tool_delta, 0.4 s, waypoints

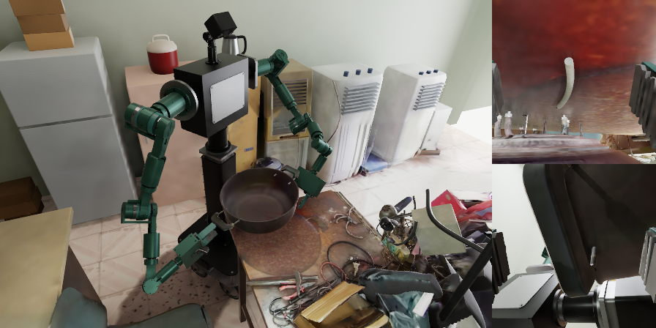R -134 889 827, 70 -25 67, -1 94 35, 66. L 243 983 1104, -51 77 -40, 61 0 -79, 66. Base. Camera 1015, 0 56 83, 100 0 0

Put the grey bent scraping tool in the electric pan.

R500500500500500500499 L497500504500500500460 B500500500
